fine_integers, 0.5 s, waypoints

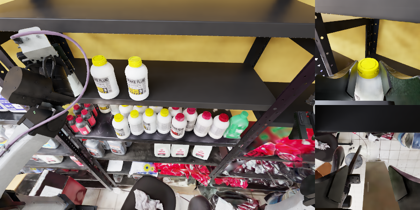R 275 -563 195, 46 1 -89, 1 -100 -1, 87. L 357 374 471, 78 54 31, 56 -83 4, 46. Camera -49 9 703, 68 3 -74, 5 -100 0
27483,-56346,19528,-30434,-91,-7405,8700,35717,37359,47074,-15367,-5144,-21450,4619

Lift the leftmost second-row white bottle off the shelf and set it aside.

27470,-56329,19536,-30427,-80,-7403,8700,36949,35316,45999,-15534,-3558,-22159,96
